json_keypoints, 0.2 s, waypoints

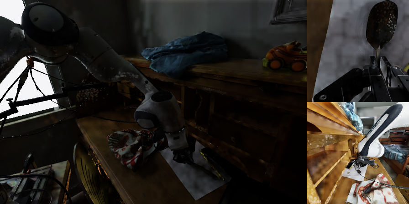R 652 39 22, 33 -1 -94, 87 39 30, 8. Camera 369 -393 521, 28 88 -39, 94 -33 -7
{"arm": {"points": [612.1, 40.6, 135.7, 639.5, 33.6, 18.2, 664.0, 44.6, 26.6]}}

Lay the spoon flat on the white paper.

{"arm": {"points": [611.1, 41.1, 137.6, 642.6, 36.2, 21.5, 660.1, 44.0, 27.6]}}
